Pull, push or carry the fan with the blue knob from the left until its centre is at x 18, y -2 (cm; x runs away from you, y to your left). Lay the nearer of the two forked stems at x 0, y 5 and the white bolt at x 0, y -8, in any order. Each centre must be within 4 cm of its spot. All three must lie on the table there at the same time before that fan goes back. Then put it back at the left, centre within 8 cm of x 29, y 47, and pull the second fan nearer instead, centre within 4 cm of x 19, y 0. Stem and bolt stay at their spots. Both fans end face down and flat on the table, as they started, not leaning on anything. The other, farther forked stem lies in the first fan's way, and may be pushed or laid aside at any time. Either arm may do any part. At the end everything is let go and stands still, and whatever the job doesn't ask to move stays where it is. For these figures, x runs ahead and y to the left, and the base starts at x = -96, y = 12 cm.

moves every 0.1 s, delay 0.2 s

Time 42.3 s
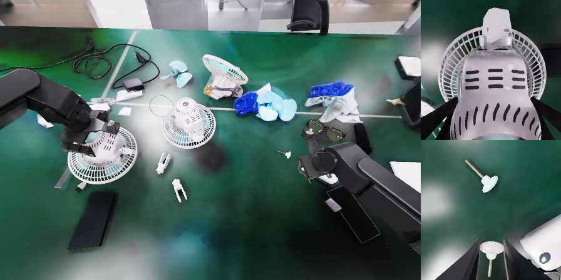C560 R581649309494598520596500527028e627584236 L419624321499600500487499401087e385547265

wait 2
R499500490500495500490 L509492492
R498499481500490500490 L518485483
R499499470499488499490 L524482475
R497499465500488500490 L524485473499503500490
R493499462500488500490 L526486473499503500490
R494499461499488499490 L527486473499503500490
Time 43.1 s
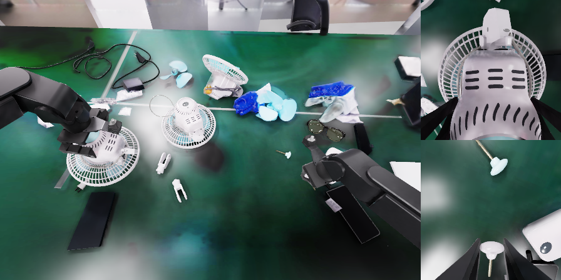C560 R581648302492598520592500538028e631581232 L425618316499600501489500401087e383544263

R494498465500487500490 L530490472499505500490
R495498465501487500490 L531494472499505500490
R497499463500487499490 L533499472499504499490
R494499461499487500490 L535502470498504499490
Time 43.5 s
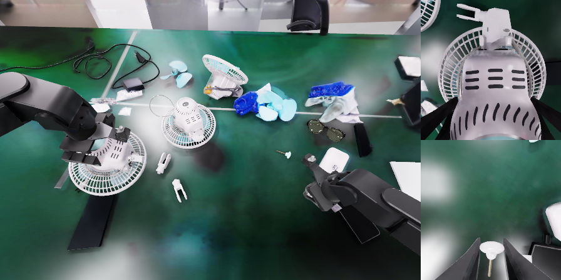C560 R579647287489598518585500553028e636574226 L434612308498600502488501401087e381542261

R495499469500487500490 L537506469497505499490e506504512
R497499474500487500490 L541507470497505498490e509505517
R498499487500493500490 L544504475498506498490
R499500494 L545502479499506498490
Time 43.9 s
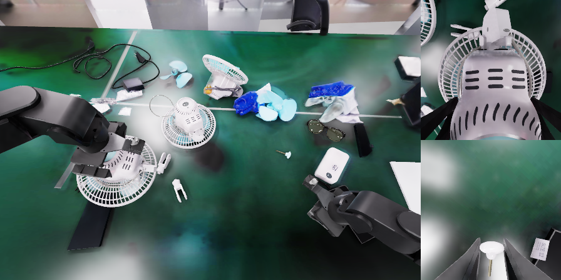C560 R578647274486598515574501567028e640568222 L444611299497600502488501401087e382542262

R498501499 L546503480498506498490
R498501499 L546505478497506498490e522512530
R498501499 L547506479497505497490e525510534
R498501500 L544503483498507499490
